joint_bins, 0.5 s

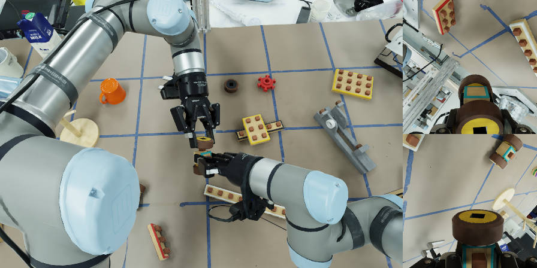R joints 102 -88 144 -193 -56 -165, 391 2 196, 45 67 -59, -37 74 57, 32. L joints -106 -135 -55 -143 67 -49, 424 3 214, -90 -14 -41, 37 -74 -56, 52. Camera 177 -20 802, 42 4 -91, -2 -100 -5

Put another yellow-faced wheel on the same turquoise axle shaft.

128 128 128 128 128 128 2 128 129 125 130 128 128 34
